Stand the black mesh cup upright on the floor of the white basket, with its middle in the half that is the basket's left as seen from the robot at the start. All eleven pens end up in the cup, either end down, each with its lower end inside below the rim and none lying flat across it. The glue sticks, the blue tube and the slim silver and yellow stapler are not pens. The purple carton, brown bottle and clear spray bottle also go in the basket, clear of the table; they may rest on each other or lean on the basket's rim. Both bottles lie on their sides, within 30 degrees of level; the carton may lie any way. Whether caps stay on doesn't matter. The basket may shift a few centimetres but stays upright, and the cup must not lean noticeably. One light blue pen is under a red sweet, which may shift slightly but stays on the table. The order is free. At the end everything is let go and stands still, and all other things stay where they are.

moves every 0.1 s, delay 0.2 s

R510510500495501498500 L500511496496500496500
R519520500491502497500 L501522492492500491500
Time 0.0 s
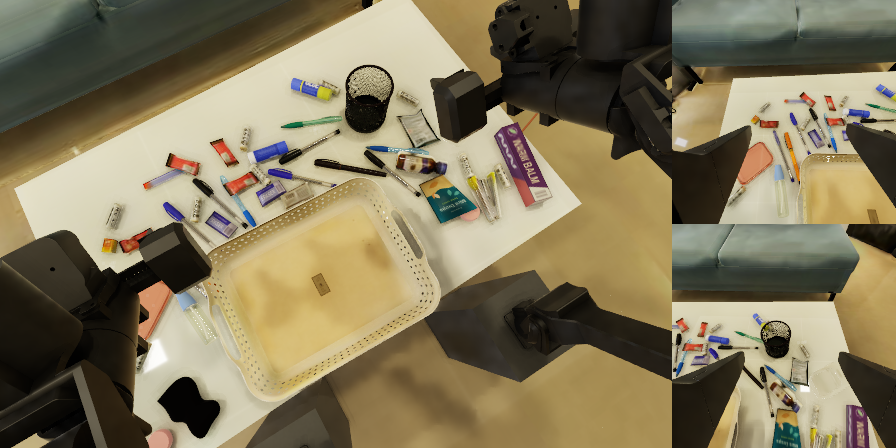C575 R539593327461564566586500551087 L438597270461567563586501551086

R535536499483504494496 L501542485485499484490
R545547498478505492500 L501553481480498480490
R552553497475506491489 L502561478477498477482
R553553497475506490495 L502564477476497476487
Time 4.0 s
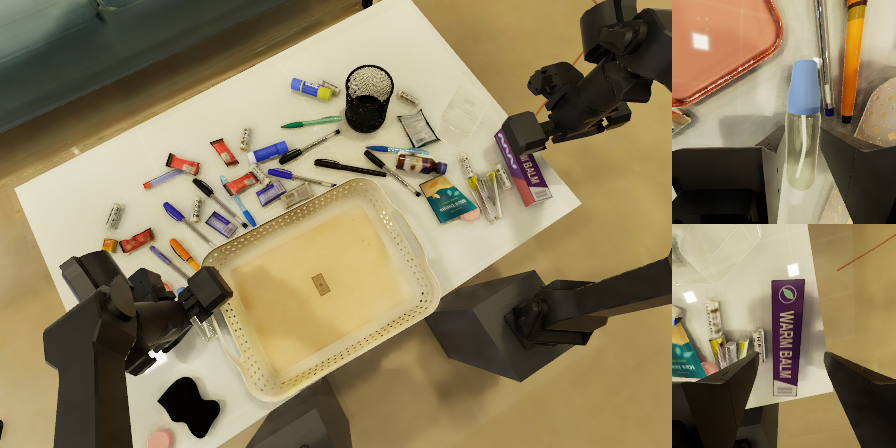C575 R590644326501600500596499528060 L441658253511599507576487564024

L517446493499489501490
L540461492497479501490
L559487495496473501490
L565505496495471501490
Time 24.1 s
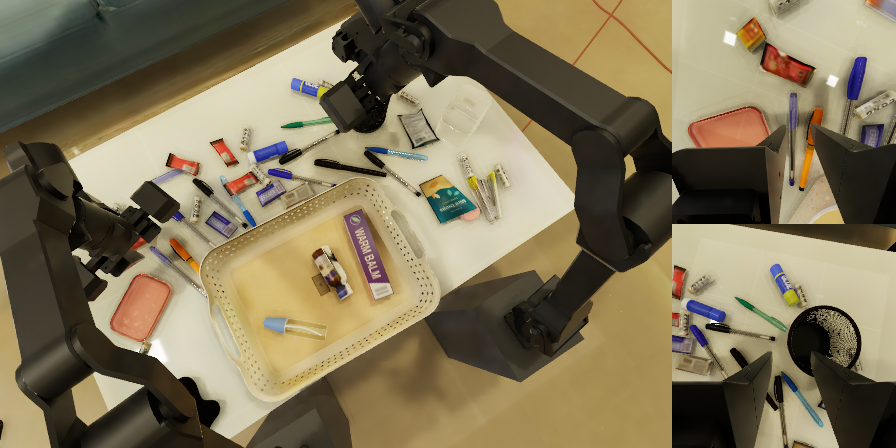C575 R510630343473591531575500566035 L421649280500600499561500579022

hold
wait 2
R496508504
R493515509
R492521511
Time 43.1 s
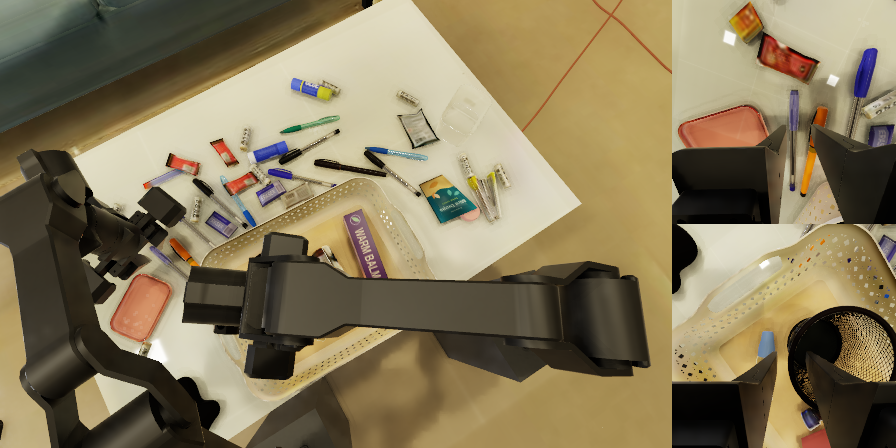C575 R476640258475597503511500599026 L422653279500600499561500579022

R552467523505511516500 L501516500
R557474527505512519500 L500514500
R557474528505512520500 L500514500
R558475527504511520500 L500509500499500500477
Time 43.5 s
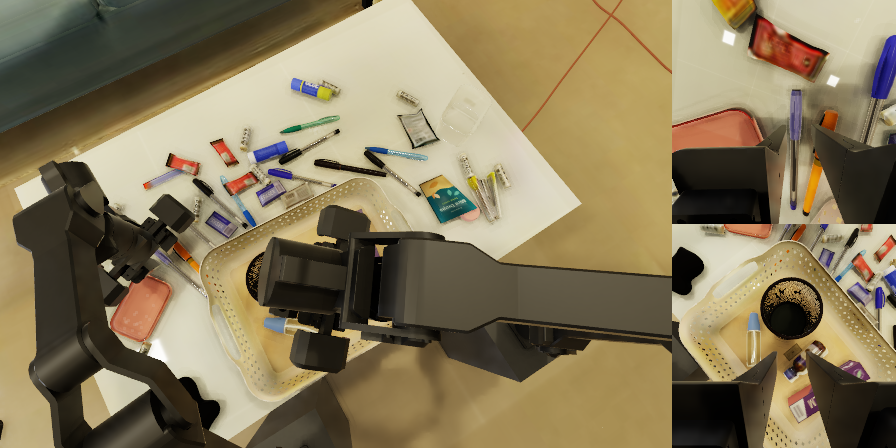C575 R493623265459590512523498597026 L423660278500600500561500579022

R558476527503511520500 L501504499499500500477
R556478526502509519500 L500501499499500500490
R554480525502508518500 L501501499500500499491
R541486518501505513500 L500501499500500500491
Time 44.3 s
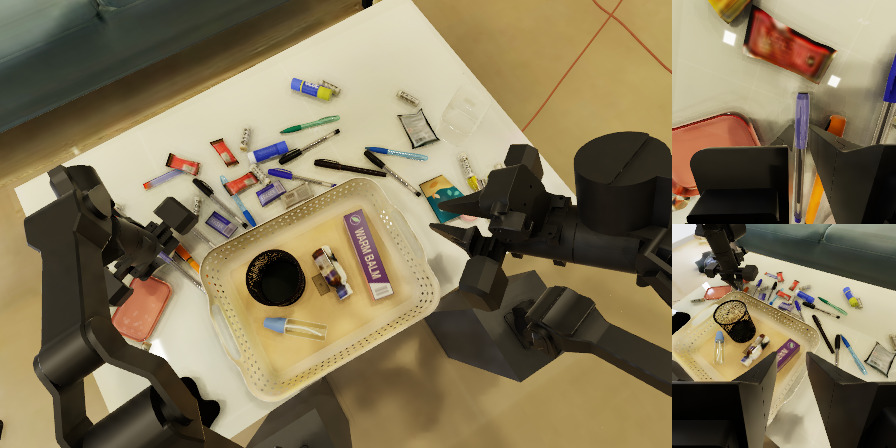C575 R532608283429563531545507589026 L423662278500600499561501579009

hold
hold
hold
L500489499
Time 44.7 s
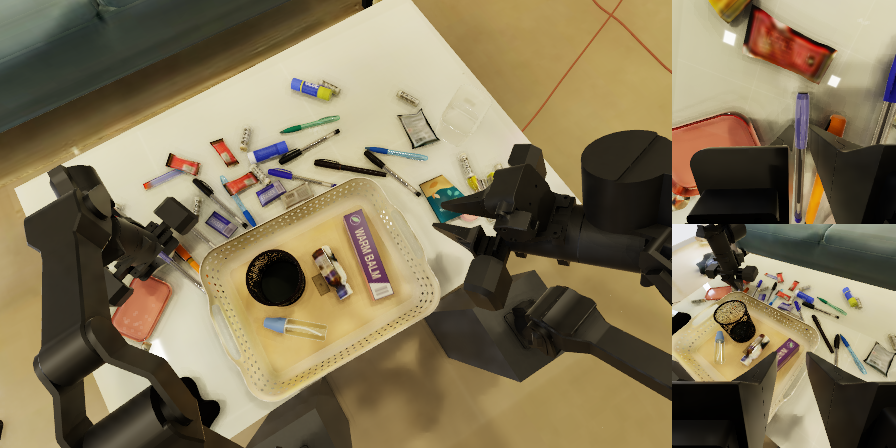C575 R532608284428563531544507589026 L423662278500600499561501579009

L500477499
L500456500509503503491
L501442501518505507491
L503443502527508512491
L504450503533510515491
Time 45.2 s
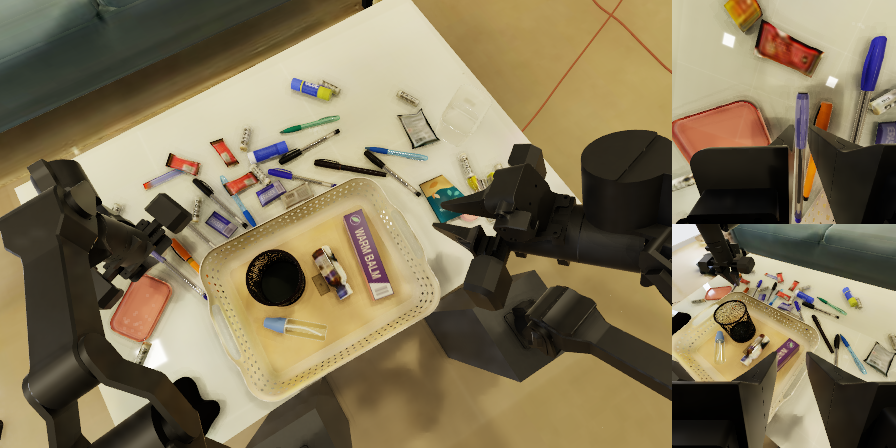C575 R532608284428563531545507589026 L423648278497599510564495577009

L507454503535511517491
L510453502535511519491
L518453500534511520491
L523454500533511520491
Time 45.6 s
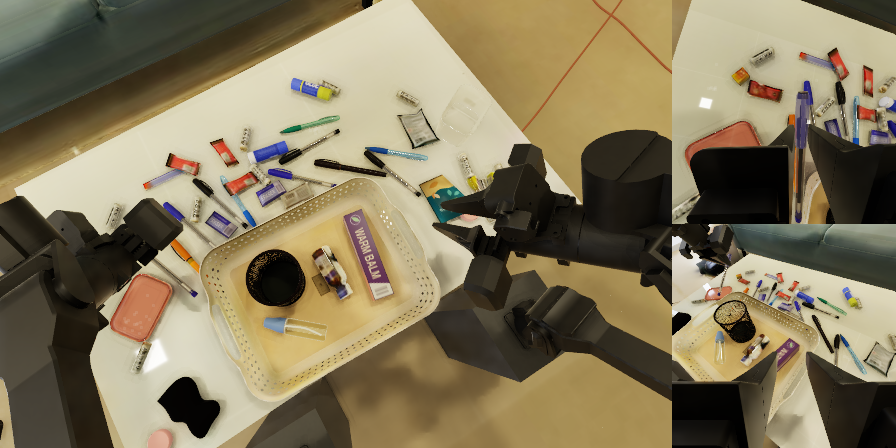C575 R532608284428563531545507589026 L425632279483586549575479563009

L535454498532510520491
L545455497531509520491
L556463495524508516491
L562473494516507512491
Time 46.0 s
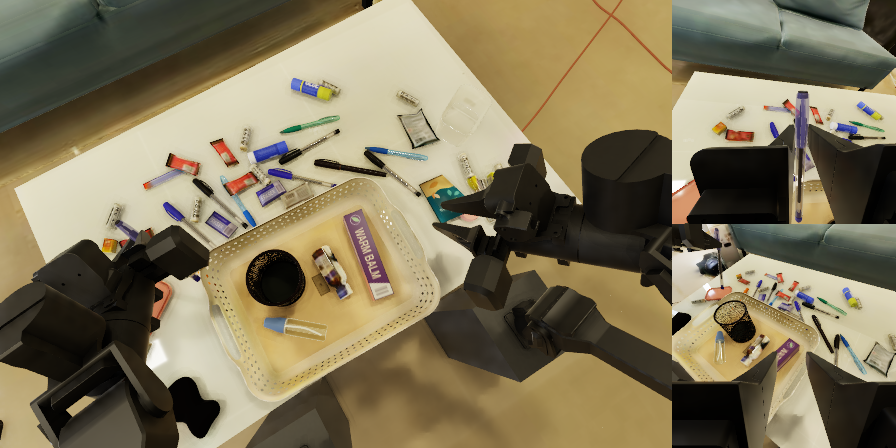C575 R532608284428563531545507589026 L437614279475549583588477541009

L562484493508506506491
L560492493503506503491
L543495494500504501491
L529497496
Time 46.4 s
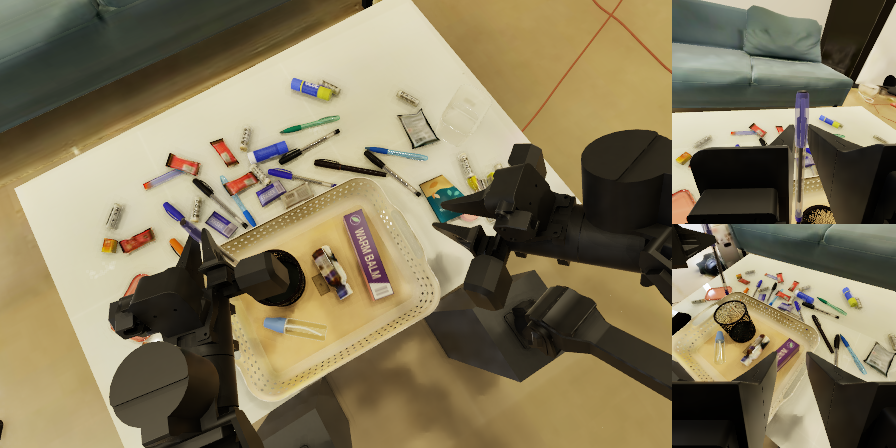C575 R532608284428563531545507589026 L461605277478528593595484527009

L513497498
L504496500
L499497500
L500497500
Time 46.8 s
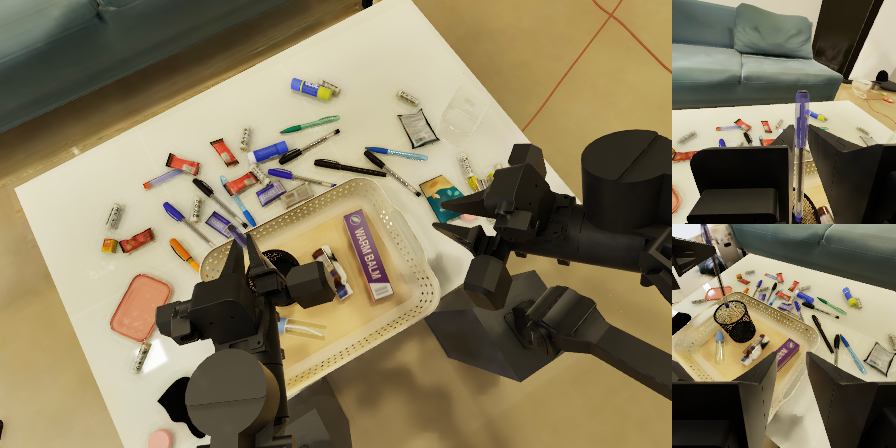C575 R532608284428563531545507589026 L471605276480529593596485525009

L500497500
L500496500
hold
L500498500
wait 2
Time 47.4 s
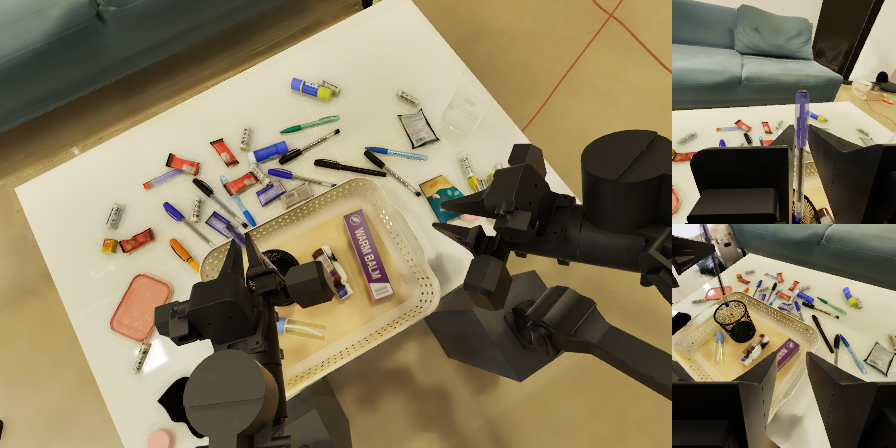C575 R532608284428563531545507589026 L471604276480529594596485525009

L501513498500501500509
L501527496
L503539495
L503543495
L502540495500499500500
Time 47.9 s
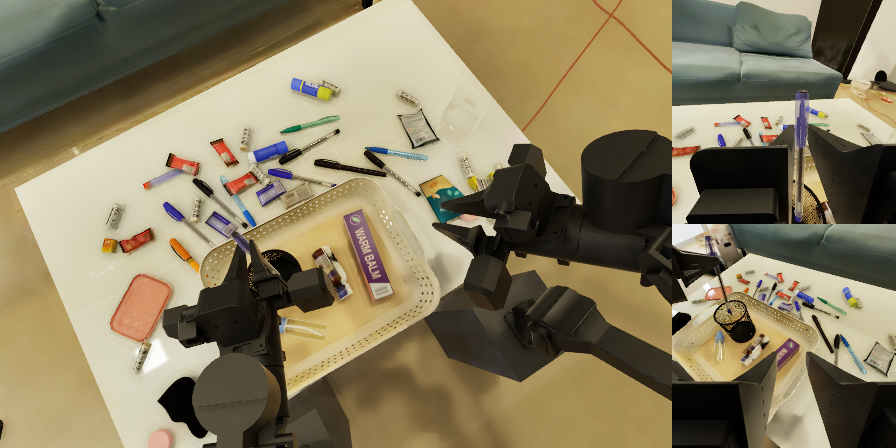C575 R532608284428563531545507589026 L472611275481528594596485524010

L501533496
L500518498500499500517
L500505499500500500517
L500500500499500500509
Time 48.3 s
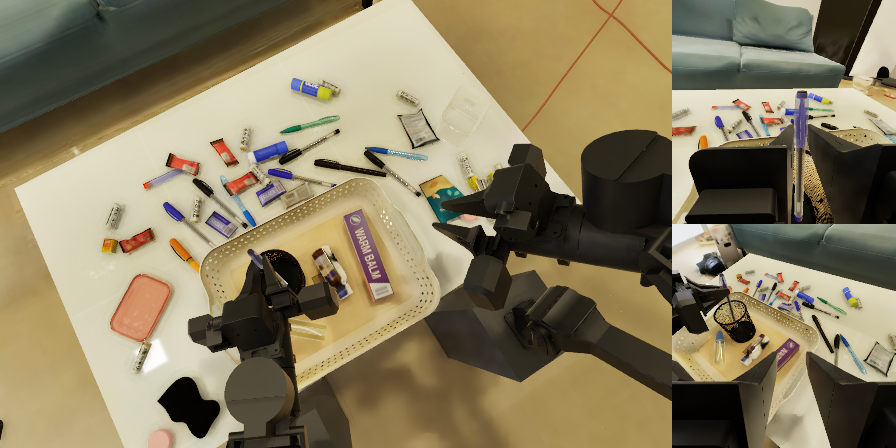C575 R532608284428563531545507589026 L473625273480528594596485524014

hold
hold
hold
hold
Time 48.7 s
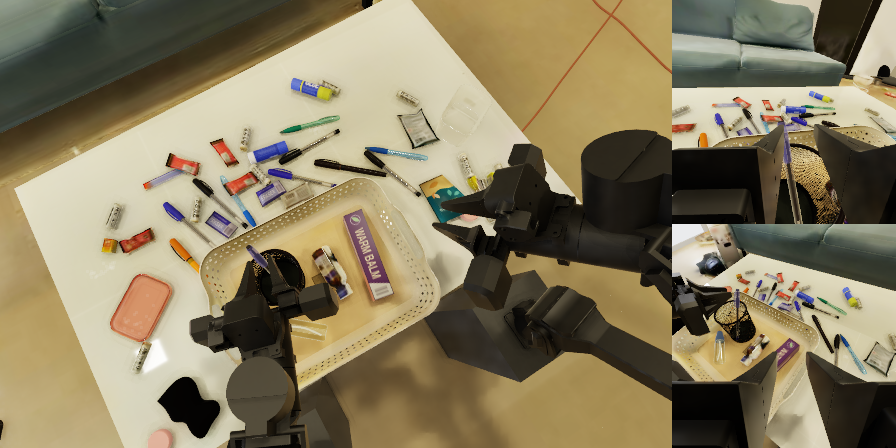C575 R532608284428563531545507589026 L473626273480529594596485525027

hold
L499488496
L497478491498500499500
L479471496487499493500
L461470503477498487500
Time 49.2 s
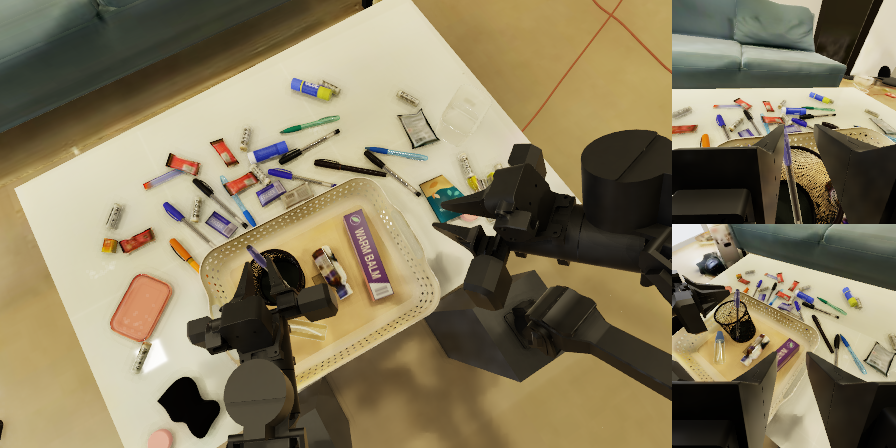C575 R532608284428563531545507589026 L472623272480529593596485525027

L450483510469496483500
L448499515466495482500
L451516514464493483506
L457524512464492483506
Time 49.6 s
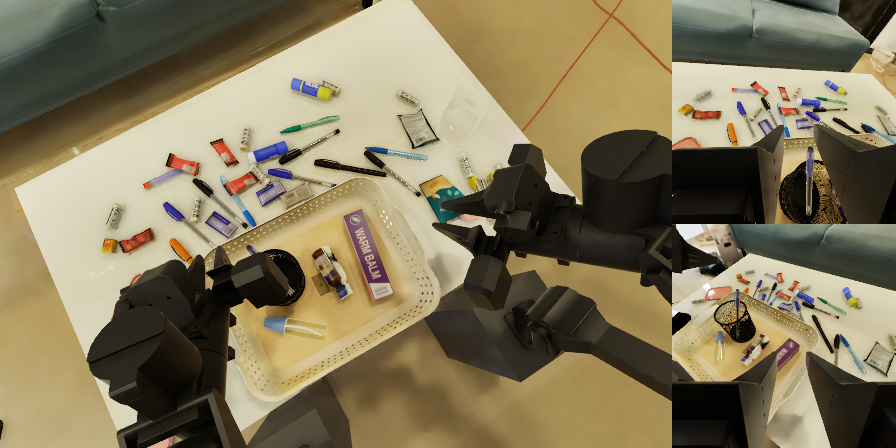C575 R532608284428563531545507589026 L456615274484562577590477537027

L465536509464491484500
L469545508463490485500
L477554505465490487500
L483556504467490490500
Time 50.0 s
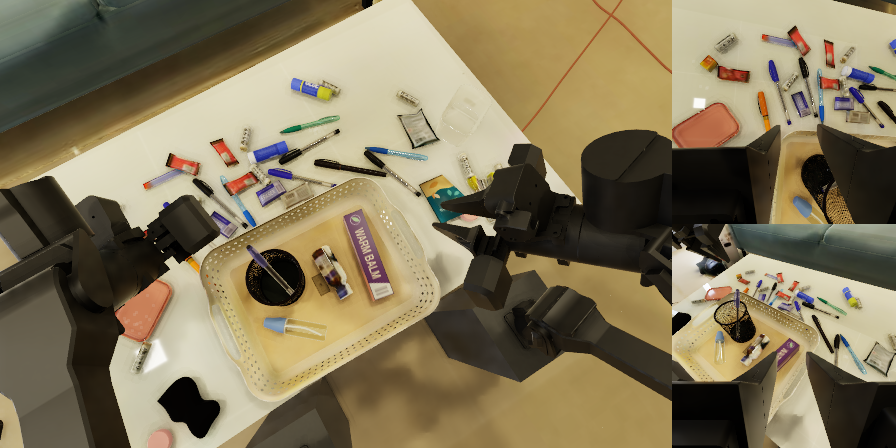C575 R532608284428563531545507589026 L440626278496594535580482557033

L490545502476493493500
L495531501484495496500
L498514501493498498500
L499504500
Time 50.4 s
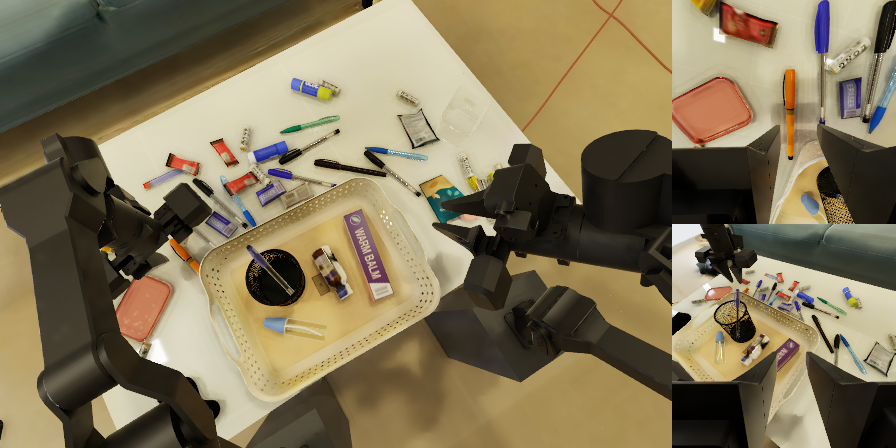C575 R532608284428563531545507589026 L434646279507600495571499570033

hold
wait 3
L500511501
L499523501
L498527501
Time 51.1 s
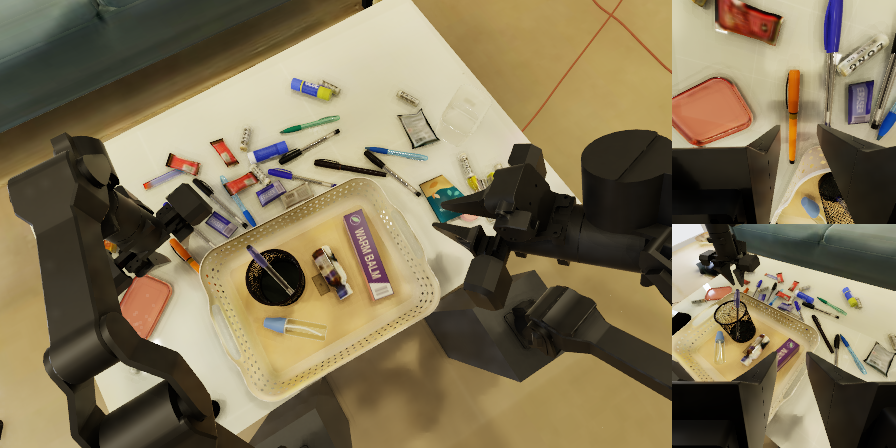C575 R532608284428563531545507589026 L433649279508599491570501571033

L498526501
L499520501
L499517500
L500509501500500500467
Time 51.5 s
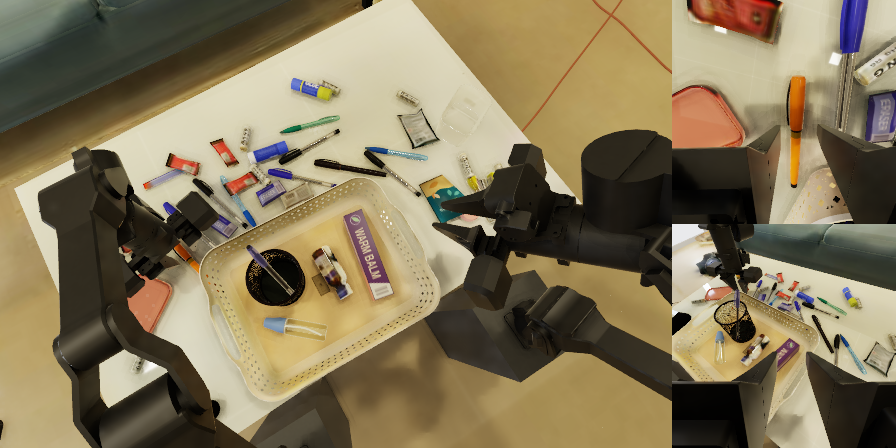C575 R532608284428563531545507589026 L433659279508599491570501571033

L500504500500500500467
L498500499500500501482
L499500499500500500490
L500500500500500500490
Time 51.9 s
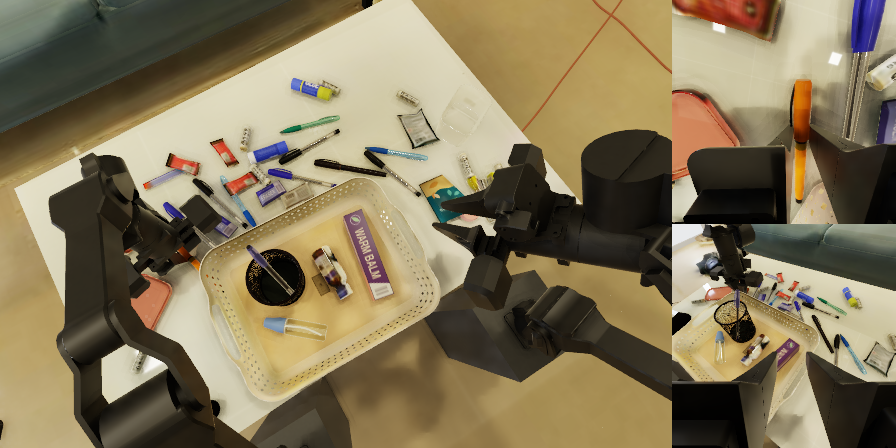C575 R532608284428563531545507589026 L433662279508599492570500571011

L500500501500500500490
hold
hold
hold
hold
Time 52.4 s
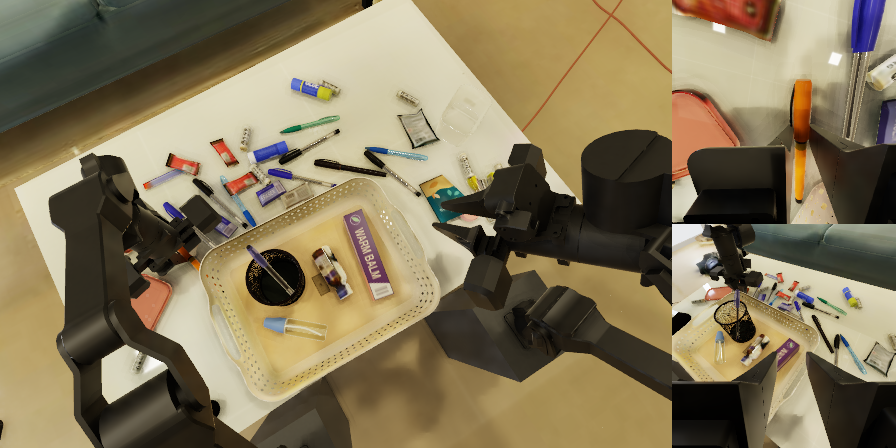C575 R532608284428563531545507589026 L433662279508599492570500571011

L495489496
L491477494
L485458490
L483444487502501501490
L494434489510504503490
L507432492517506505490
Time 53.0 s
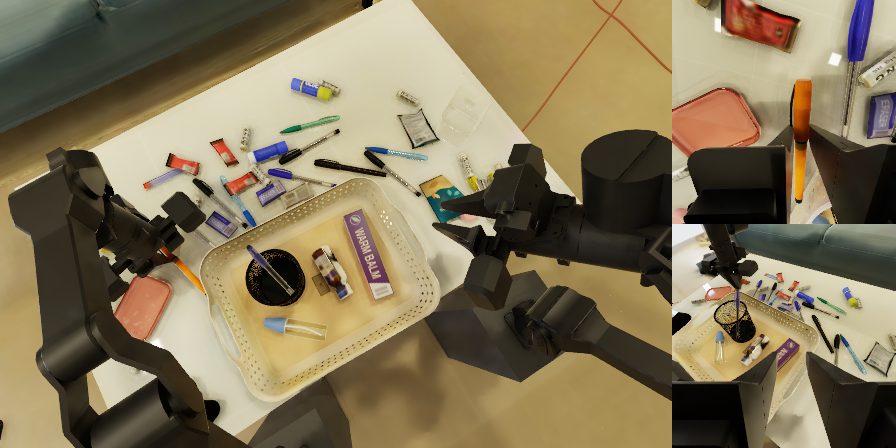C575 R532608284428563531545507589026 L429651276508599492570500571011

L519435497525508507490
L527436499529510508490
L537442500533511511490
L544446499535511513490
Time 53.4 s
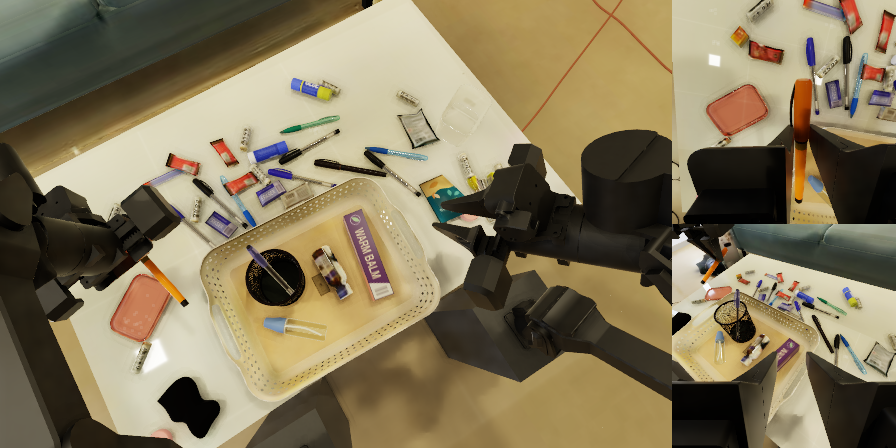C575 R532608284428563531545507589026 L431624274501598518576488564011

L551457499536511515490
L555467498536510516490
L559479498535508517490
L559487496535506517490
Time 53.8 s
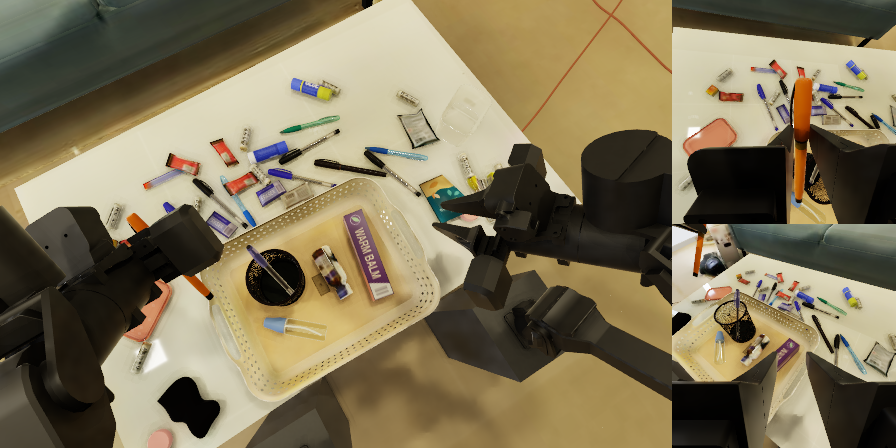C575 R532608284428563531545507589026 L450604274490577563588477541011

L545496497526504513490
L531500498517502509490
L514500499508501504490
L505501499
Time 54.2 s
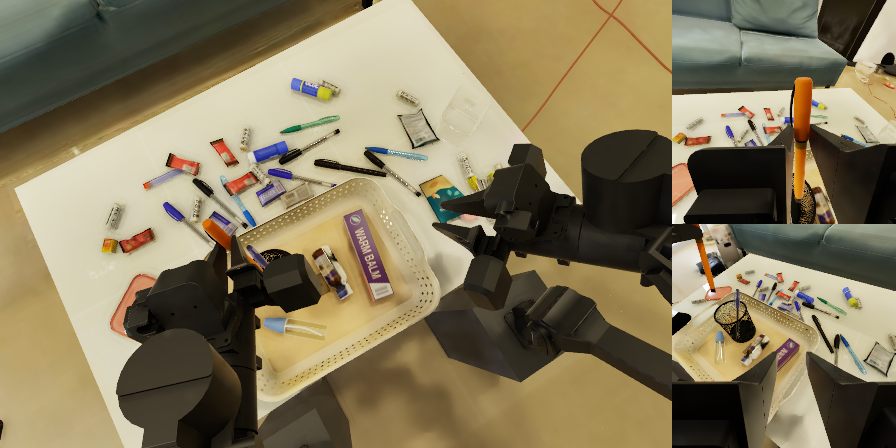C575 R532608284428563531545507589026 L470599274484543589595483526011

L500499499
hold
hold
hold
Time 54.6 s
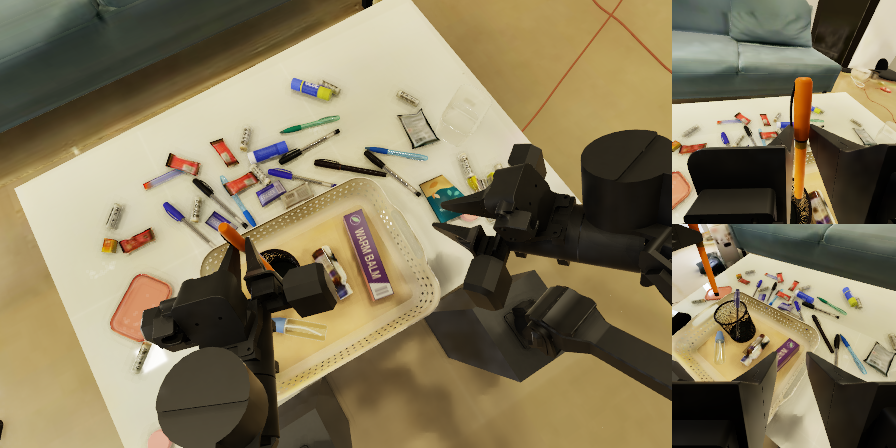C575 R532608284429563531545507589026 L472600273483538591596485524011

hold
L500513499500499500509
L501526499
L502539498
L502542497
L502545497
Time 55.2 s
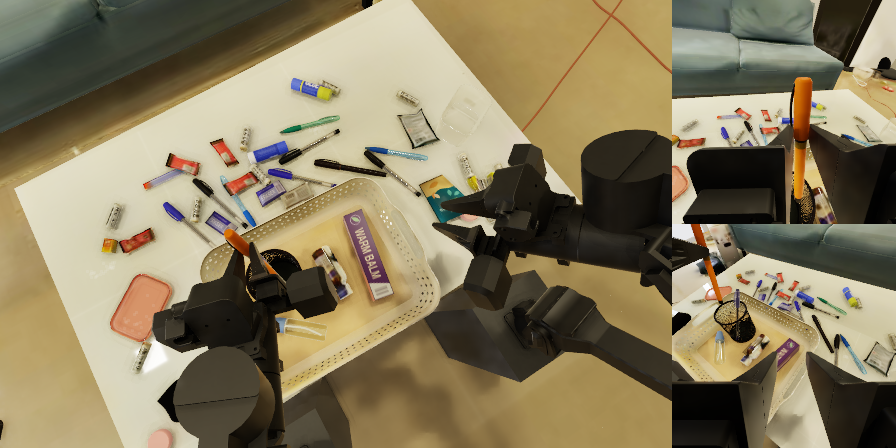C575 R532608284429563531545507589026 L473606273483538591596485525011

L502545498499499500500
L501538498
L501533498
L501517499500500500515
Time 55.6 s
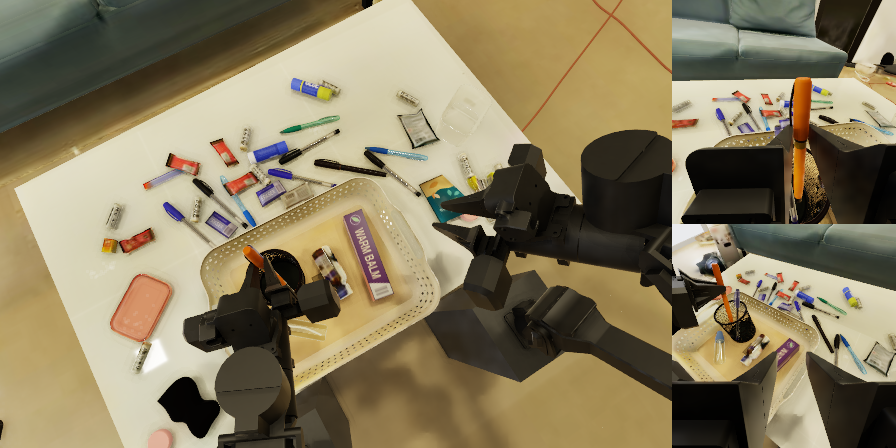C575 R532608284429563531545507589026 L474624271482539590596485525012

L501505500500500501515
L499500500500500501509
hold
hold
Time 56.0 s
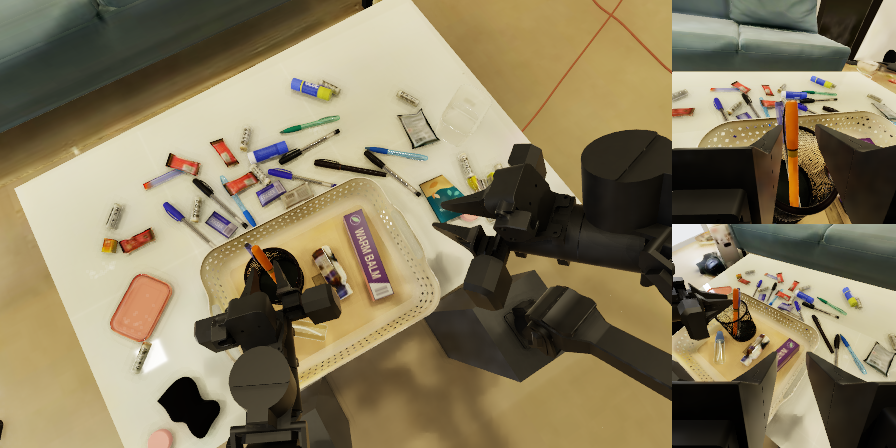C575 R532608284428563531545507589026 L474630271482539590595485526028

hold
hold
hold
L501488496
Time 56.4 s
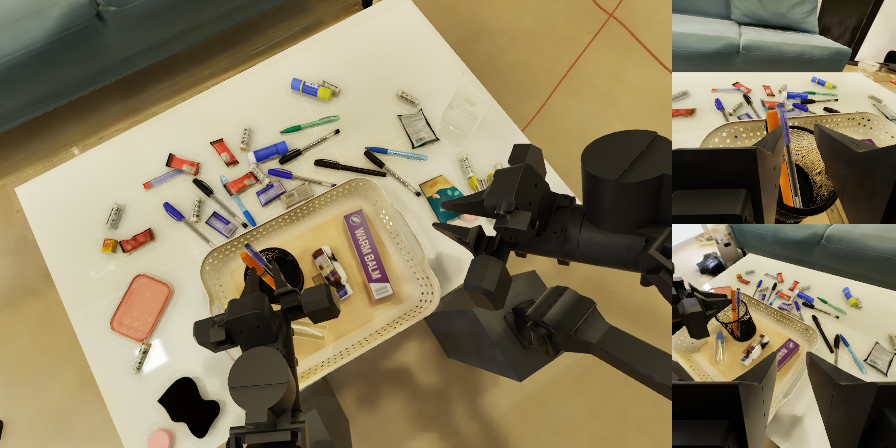C575 R532608284428563531545507589026 L473630271481539590595485526027

L502475493
L493461502491497494500
L484453512481495487500
L474470527473492482500
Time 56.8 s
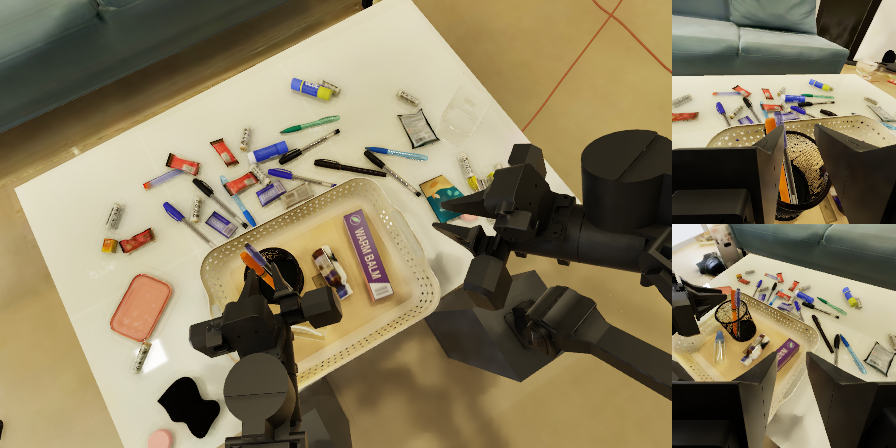C575 R532608284428563531545507589026 L474623270481541589595485527027

L469494538467491480500
L465519544466488482500
L465531545468487484500
L467544542471487487500
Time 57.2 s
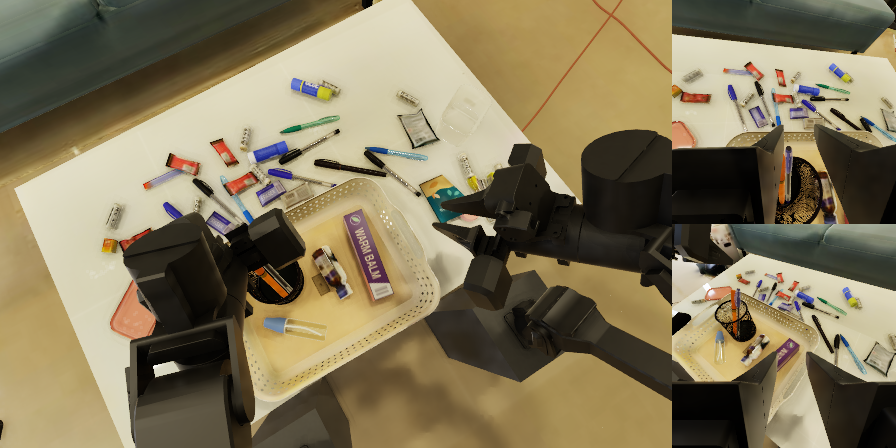C575 R532608284428563531545507589026 L463616282486576564586478545027

L469548539474488489500
L472550535478490492500
L474551532481491494500
L481539524486493496500
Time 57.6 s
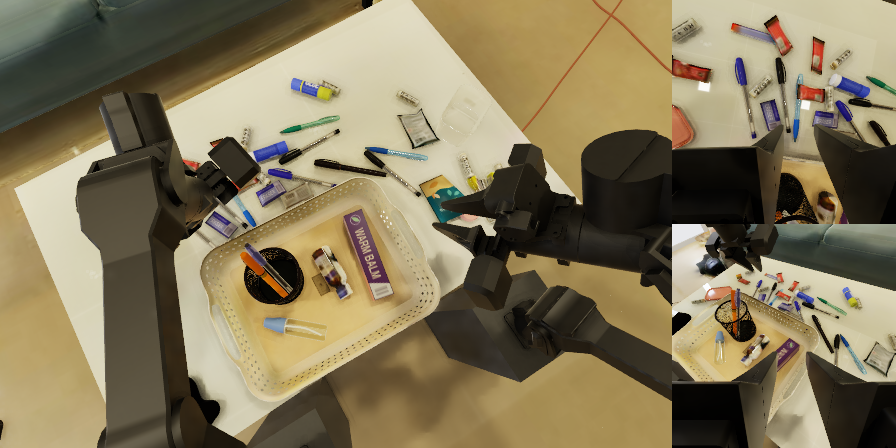C575 R532608284428563531545507589026 L450634298493596527573487567027

L487526516490495497500
L494511507496498499500
L497503502
hold
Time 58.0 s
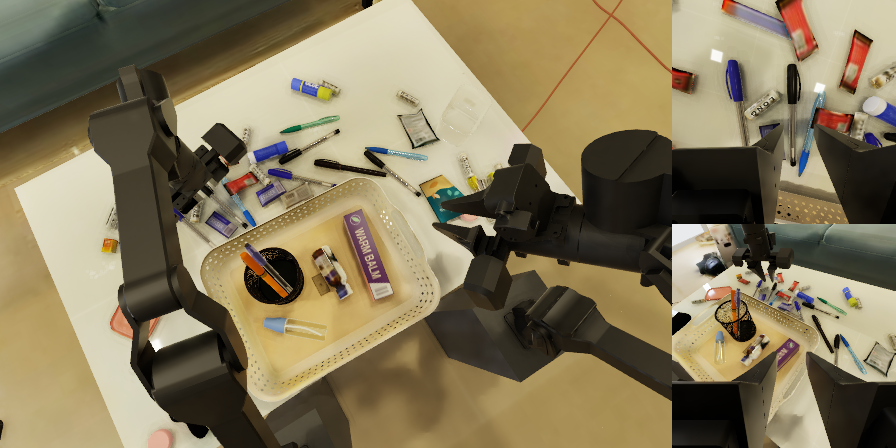C575 R532608284428563531545507589026 L444648306497600508567496574027

hold
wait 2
L501511501498499499500
L501523500497499498500
L501528500496499498500
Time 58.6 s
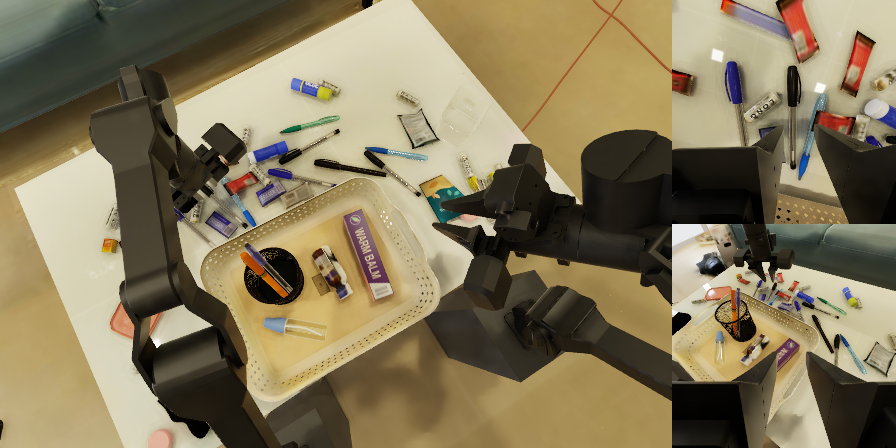C575 R532608284428563531545507589026 L443649306497600508567496575027

L501526500496500498500
L500519500495500498500
L500515500495500499500
L500508500497500499473
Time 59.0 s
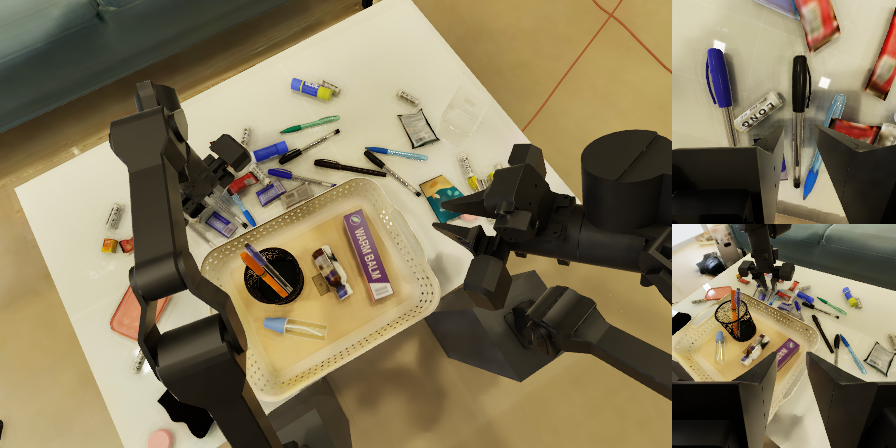C575 R532608284428563531545507589026 L444659306499600502566499575027

L500503500499500499473
L500501501500500500487
L499501500500500500491
L500500500500500500491
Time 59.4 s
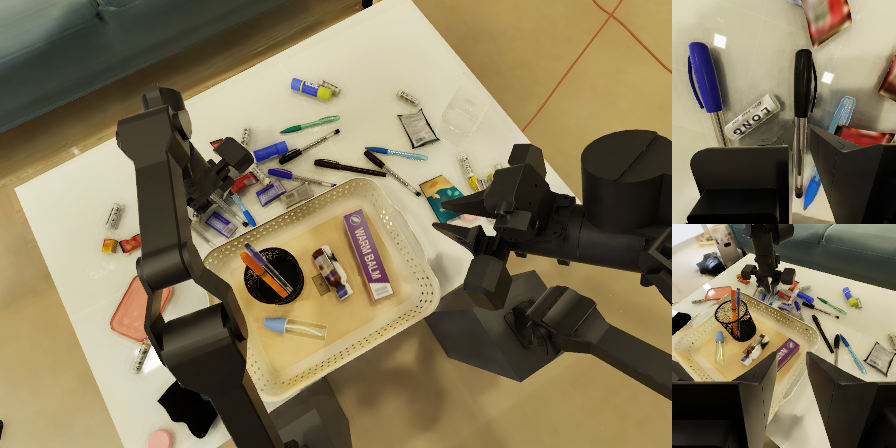C575 R532608284428563531545507589026 L444662306501600499566501575009

L500500500500500500491
L501488500503500501491
L500477499505500502491
L500454500509500503491
L500439499512500504491
L501432497514501505491
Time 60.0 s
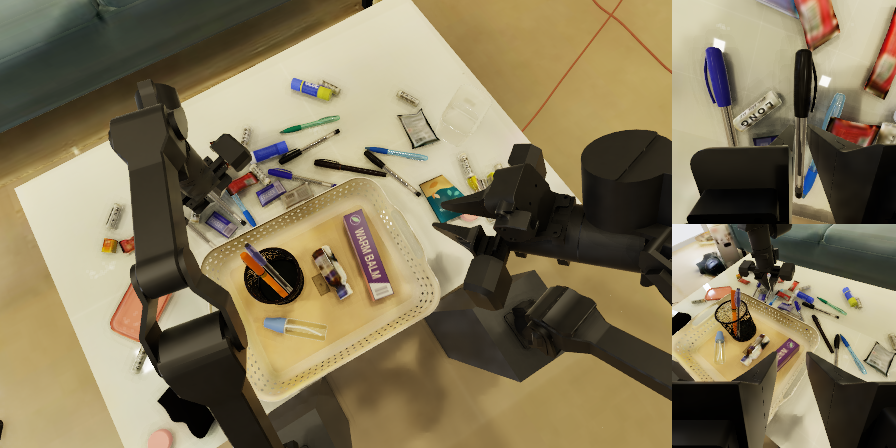C575 R532608284428563531545507589026 L444656306499600503566498575009

L503431496515503505491
L508433491519507507491
L513433486522510508491
L522444476528512512491
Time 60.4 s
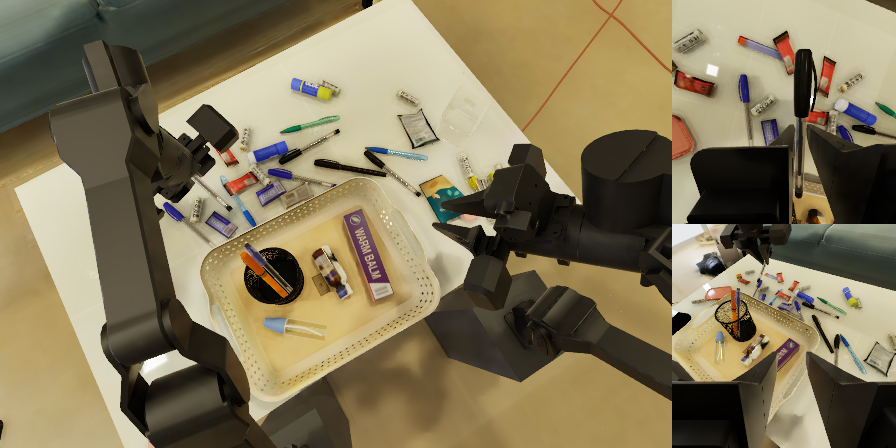C575 R532608284428563531545507589026 L444629305492597523568488572009

L530454467532513515491
L537469460535513518491
L538479456534512519491
L540491454532510519491
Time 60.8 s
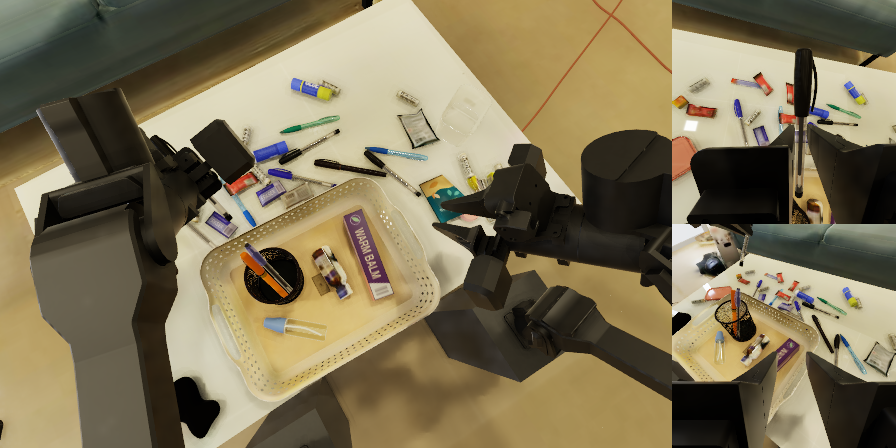C575 R532608284428563531545507589026 L454608295485578561582476552009

L539498453531508519491
L529501464523505515491
L520501475516503510491
L509499488507501505491
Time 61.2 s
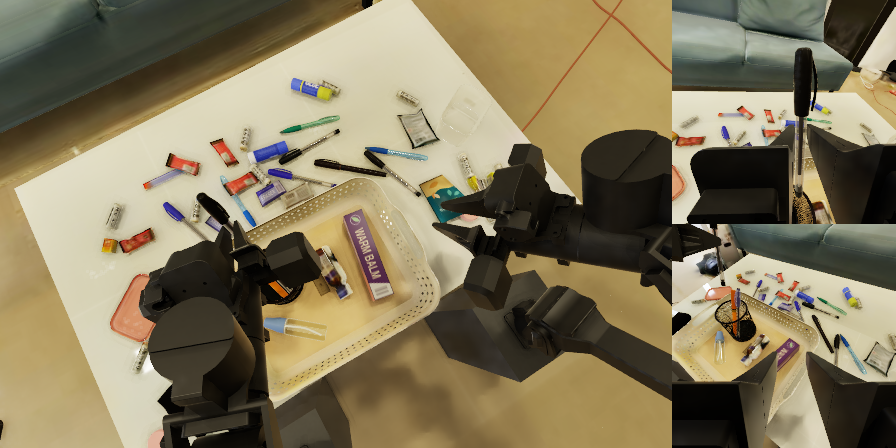C575 R532608284428563531545507589026 L469604278480540590594481529009

L502499497
hold
hold
hold
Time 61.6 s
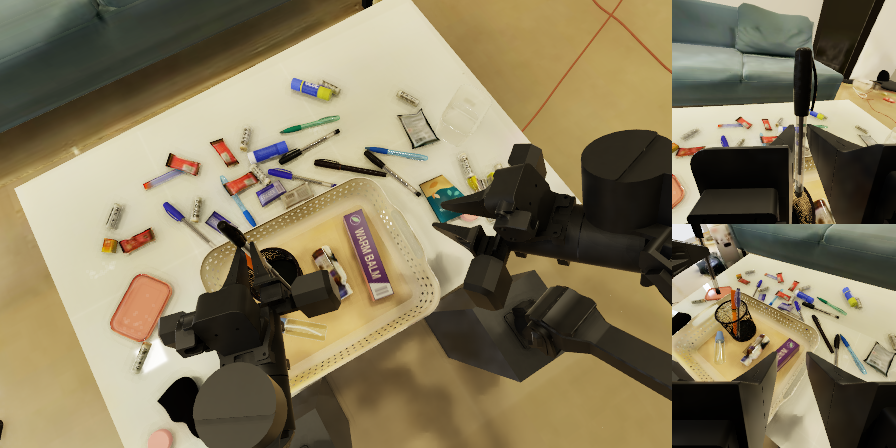C575 R532608284428563531545507589026 L473604273479530593595485526009

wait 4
L501512499500500500509
L502524498
L502536497
L502540497
L502543497500499499500
